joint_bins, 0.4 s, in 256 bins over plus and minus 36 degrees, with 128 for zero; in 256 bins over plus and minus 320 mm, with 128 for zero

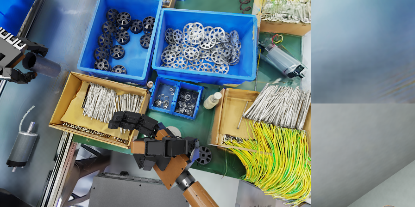R joints 117 -96 41 98 -21 -55 -6, 406 -30 361, -9 67 73, -12 -74 66, 112, tips -93 -59 160, -150 -178 146, -125 -198 145, -37 -91 43, -19 -109 35. L joints -100 -79 -140 87 -74 -56 -96, 669 445 180, 2 9 -100, 99 16 3, 47, tips -89 65 156, -119 142 144, -83 148 149, -37 90 43, -18 109 36. Camera 414 -128 766, 22 9 -97, 11 -99 -7

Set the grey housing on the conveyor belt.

128 128 128 128 128 128 128 191 128 128 128 128 128 128 128 128 128 128 128 128 128 128 128 132 130 119 117 159 136 100 73 128 128 128 128 128 128 128 128 128 128 128 128 128 128 128
